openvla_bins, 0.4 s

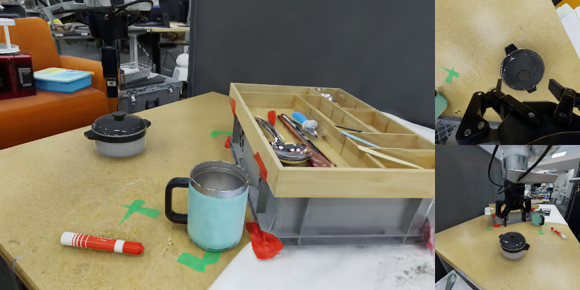R -231 -119 665, -8 90 43, -27 -43 86, 89. Camera 344, 8 -90 -43

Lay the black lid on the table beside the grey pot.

129 151 145 128 128 127 156
